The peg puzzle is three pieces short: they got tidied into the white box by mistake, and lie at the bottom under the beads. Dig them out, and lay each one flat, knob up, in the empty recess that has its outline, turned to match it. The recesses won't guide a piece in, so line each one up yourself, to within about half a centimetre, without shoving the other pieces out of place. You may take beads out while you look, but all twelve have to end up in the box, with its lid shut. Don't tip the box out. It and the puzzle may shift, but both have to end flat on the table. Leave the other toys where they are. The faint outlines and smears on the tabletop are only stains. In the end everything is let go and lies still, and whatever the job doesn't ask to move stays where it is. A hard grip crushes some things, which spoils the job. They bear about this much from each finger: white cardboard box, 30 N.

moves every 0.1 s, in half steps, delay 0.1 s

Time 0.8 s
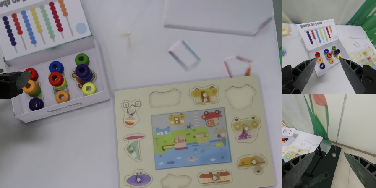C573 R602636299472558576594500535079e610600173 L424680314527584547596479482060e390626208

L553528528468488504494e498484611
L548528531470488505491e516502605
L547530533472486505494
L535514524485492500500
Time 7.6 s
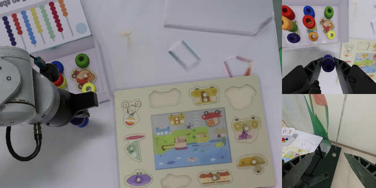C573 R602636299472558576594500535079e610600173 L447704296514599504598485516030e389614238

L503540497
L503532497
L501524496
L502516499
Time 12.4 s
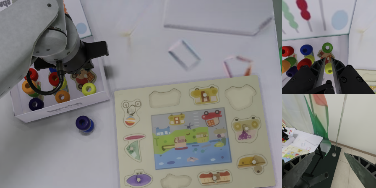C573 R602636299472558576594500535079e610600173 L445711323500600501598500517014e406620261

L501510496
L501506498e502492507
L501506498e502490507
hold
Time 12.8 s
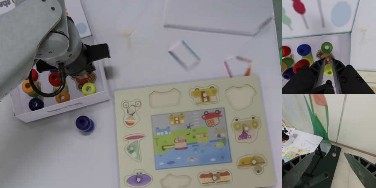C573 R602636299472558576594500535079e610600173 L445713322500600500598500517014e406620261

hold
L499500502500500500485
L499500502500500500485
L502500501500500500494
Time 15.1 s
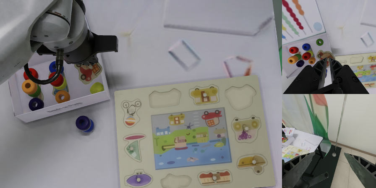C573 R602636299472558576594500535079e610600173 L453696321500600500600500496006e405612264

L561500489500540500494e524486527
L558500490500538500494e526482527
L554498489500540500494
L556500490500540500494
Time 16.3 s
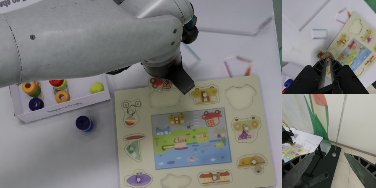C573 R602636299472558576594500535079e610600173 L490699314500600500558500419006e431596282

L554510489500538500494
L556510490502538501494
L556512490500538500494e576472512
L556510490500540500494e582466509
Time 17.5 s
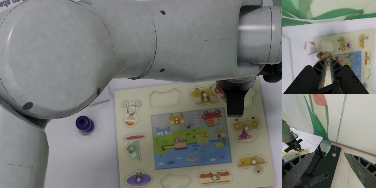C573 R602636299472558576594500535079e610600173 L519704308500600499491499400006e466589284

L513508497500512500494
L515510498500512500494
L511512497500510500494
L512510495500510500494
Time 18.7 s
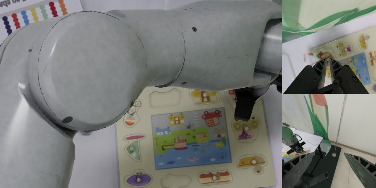C573 R602636299472558576594500535079e610600173 L524707308500600500473500404006e472592282

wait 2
L498508499
L499516498
L499518498502498501494
L501516498
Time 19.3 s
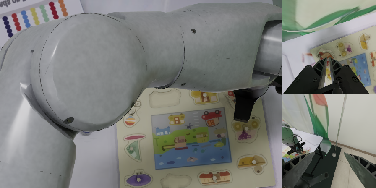C573 R602636299472558576594500535079e610600173 L524709307500600500474500403006e472593282

L502514499
L502512501e496520501
L500508500e494518500
L501506496
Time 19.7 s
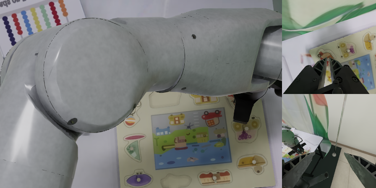C573 R602636299472558576594500535079e610600173 L524712307500600500474500403006e472596282

L500504500
L502504501
hold
L501502498
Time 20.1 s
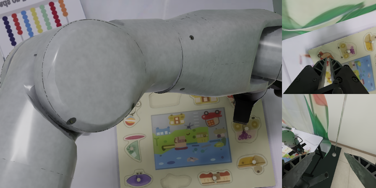C573 R602636299472558576594500535079e610600173 L524713307500600500475500403006e471597282

L501502498500502500514
L501502498500502500511
L501502498500500500507
hold
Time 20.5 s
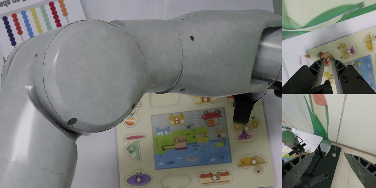C573 R602636299472558576594500535079e610600173 L524713307500600500475500403016e471597282

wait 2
L500478500500496500500
L500456500500492500500
L494442509501480498500e460472510
L483444510501466496500e445478512
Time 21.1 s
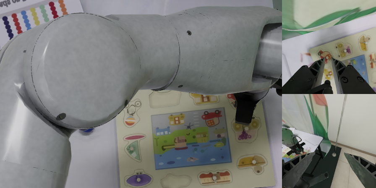C573 R602636299472558576594500535079e610600173 L523706307499600500482500402016e467594283

L466460510502462494500
L450470510501464496500
L437482510499462498500
L433488511499460496500e430486500
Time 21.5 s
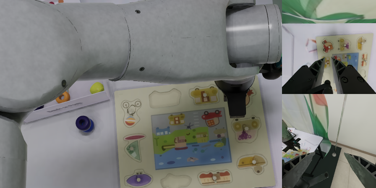C573 R602636299472558576594500535079e610600173 L514700309502600501510501400016e454591285

L430492508499460496505e431484496
L426490514501464498505
L429490512499462498505
L429490512499462496500
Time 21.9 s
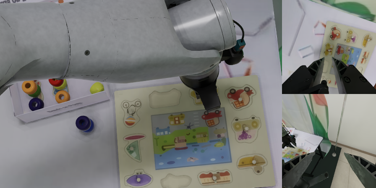C573 R602636299472558576594500535079e610600173 L502699310504600501534500406021e441590284

L429492510499462496500e444476485
L429492510499462496500e453468483
L425488518501462498500
L426490514499460498500
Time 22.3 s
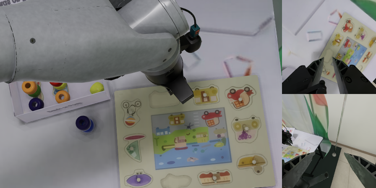C573 R602636299472558576594500535079e610600173 L488697312506600501559497419023e429586281

L427492512499462498505
L429492512499462498505e453480475
L428494514499462496500e457480474
L426494516501462498500
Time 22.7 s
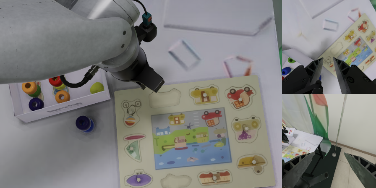C573 R602636299472558576594500535079e610600173 L474696313509600501579494439027e418584276

L424498513499460498500
L429500512497462495500
L426502514499462498505
L426504516499460498505
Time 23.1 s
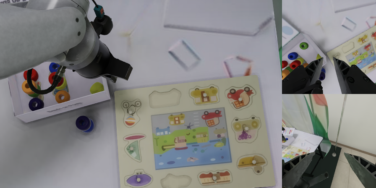C573 R602636299472558576594500535079e610600173 L457696316510599502594491466029e409584270

L426504514497460495500
L426504514499462498500
L454502509500478500500
L463502509499480498500
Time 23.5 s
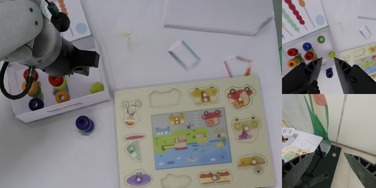C573 R602636299472558576594500535079e610600173 L446698317512599503599489488032e403584265

L458502510499476498500
L452504508498476499500
L470504505499486498500
L474502504501488498505
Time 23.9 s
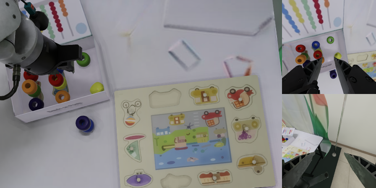C573 R602636299472558576594500535079e610600173 L438698319513599503599487503032e401585263

L477502502498488499505
L476502504498488499500
L481502503500490500500
L484502500500492500500
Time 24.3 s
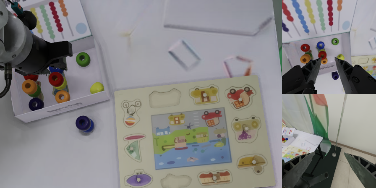C573 R602636299472558576594500535079e610600173 L434698319514599503598486511036e399586262

L487502503500494500500
L487502503500494500500
L485502502500494500500
L485502502498494499500
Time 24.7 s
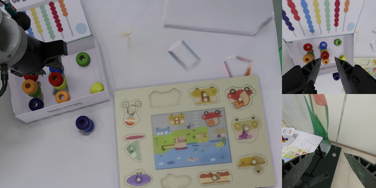C573 R602636299472558576594500535079e610600173 L433699319514599504598486514036e399586261

L489502501
L496500501
hold
hold
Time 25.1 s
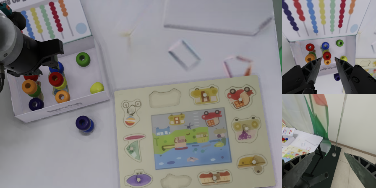C573 R602636299472558576594500535079e610600173 L431699320514599503598486516036e399587261

L501514498
L501528496
L499540496
L498544499
L498542499
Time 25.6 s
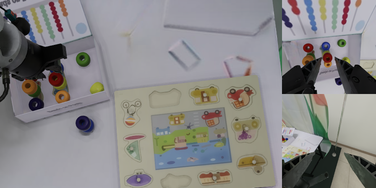C573 R602636299472558576594500535079e610600173 L431706319514599503598485516036e400589263

L500536500
L500526500
L500518500e500516500
L501510502
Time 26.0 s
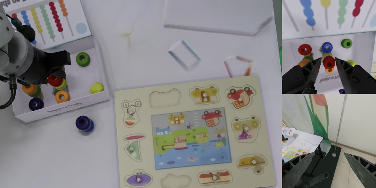C573 R602636299472558576594500535079e610600173 L431711319514599503598486516036e402593265

L499506502
L498502501502498501485
L499500502502500501485
L500500500500500500491
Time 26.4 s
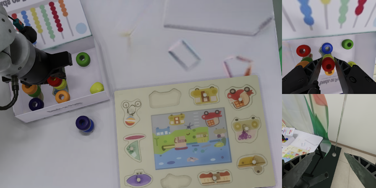C573 R602636299472558576594500535079e610600173 L431712319514599504598486517030e402594265

L498500501500500500492
L499500502500500500492
L500482500
L500464500
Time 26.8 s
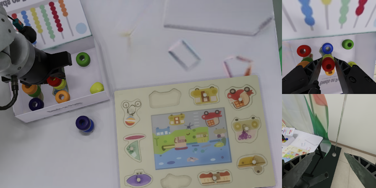C573 R602636299472558576594500535079e610600173 L431711319514599503598486516030e401593264

L509444506
L520434509
L533456515
L539484516e506502508
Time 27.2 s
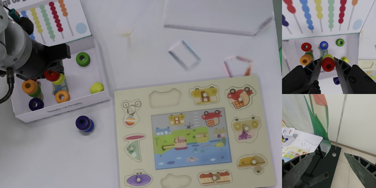C573 R602636299472558576594500535079e610600173 L434702319514599503598486517030e400589263

L536498512e510510511
L527500507
L519500507
L515502506
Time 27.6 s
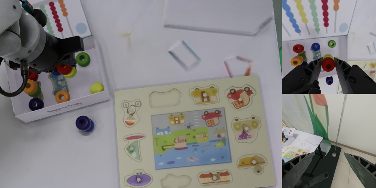C573 R602636299472558576594500535079e610600173 L441701322514599503598486517030e402590265

L515502506
L513500505
L511500505
L509502504
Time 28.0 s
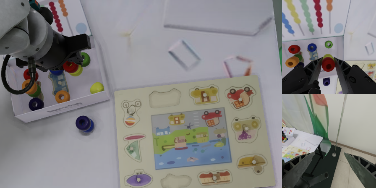C573 R602636299472558576594500535079e610600173 L443701323514599503598486516030e403590266

L509502504
L511500505
L507500504
hold
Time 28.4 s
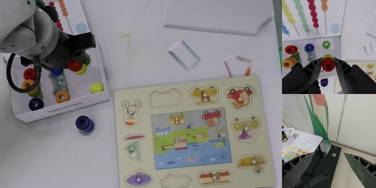C573 R602636299472558576594500535079e610600173 L445701323514599503598486516030e404590267

hold
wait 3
L500518500
L498536499
L499542496
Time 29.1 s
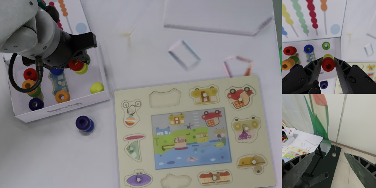C573 R602636299472558576594500535079e610600173 L445703324514599504598486517030e405591268

L499540496
L501532498
L499524498
L498516499e499516498
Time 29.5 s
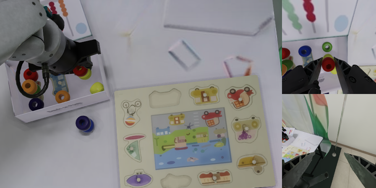C573 R602636299472558576594500535079e610600173 L445711323514599504598486517030e407595269

L499512498e497514497
L501508498
L498504499
L500502500500500500514
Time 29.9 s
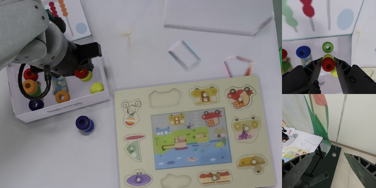C573 R602636299472558576594500535079e610600173 L445713323514599503598486517030e407597269

L500500500501500498507
hold
hold
hold
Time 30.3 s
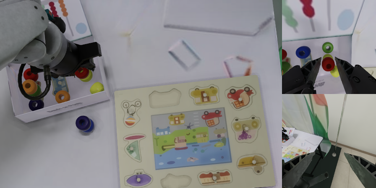C573 R602636299472558576594500535079e610600173 L445713323514599504597485517037e407597269

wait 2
L500480500
L498460499
L497440503
L495432503
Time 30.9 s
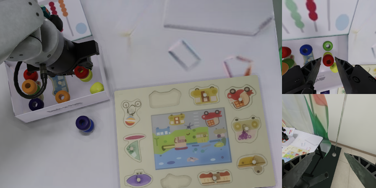C573 R602636299472558576594500535079e610600173 L445706322514599503597485517037e405594268

L475450502500500508490
L460474502499500512490
L461488498497500512495e488502489
L468492498498498508500e490504491
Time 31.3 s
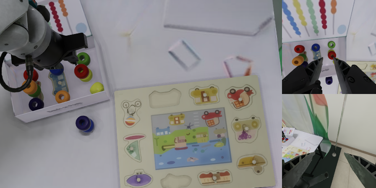C573 R602636299472558576594500535079e610600173 L439700322508600502598491517028e403590265

L477498500498498506493
L478500498498500506493
L482498499500500506500
L484500500
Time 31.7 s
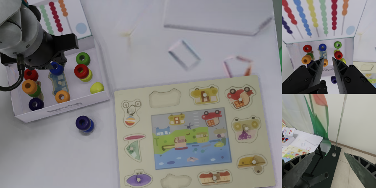C573 R602636299472558576594500535079e610600173 L434699322503600501598496517021e402590264

L487500501499500504500
L487500501
L487500501499500504500
L488500499
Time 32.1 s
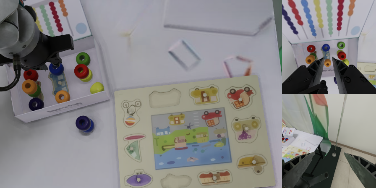C573 R602636299472558576594500535079e610600173 L431700322501600500598499517021e401590264

L490498499
L494498500
hold
hold
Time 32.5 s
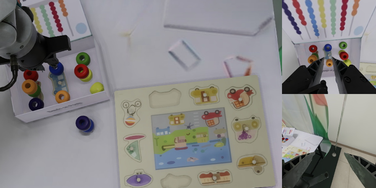C573 R602636299472558576594500535079e610600173 L430699321501600500598499517021e401590264

hold
L500516500499500502500
L500534500
L499546496
L499548496
L499542496
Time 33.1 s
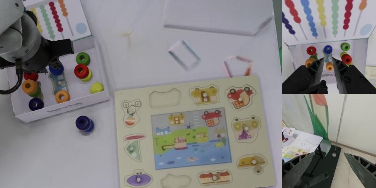C573 R602636299472558576594500535079e610600173 L430707322500600500598500518021e403593266

L501534496
L500524500
L500518500
L499512504
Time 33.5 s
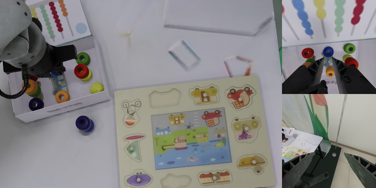C573 R602636299472558576594500535079e610600173 L430711322500600500598500517021e405596267

L500508506
L504504509
L510504511
L513502514
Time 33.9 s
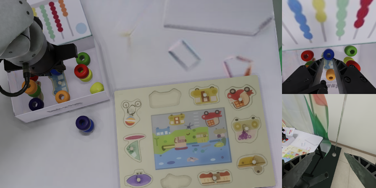C573 R602636299472558576594500535079e610600173 L430713323500600500598500518021e406597269

L513502514
L510502511
L509502506
L506500502
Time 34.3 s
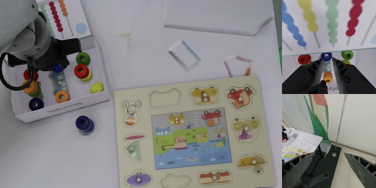C573 R602636299472558576594500535079e610600173 L431713326500600500598500517021e408598270

L505500497
L499502487
L494500482
L493500488
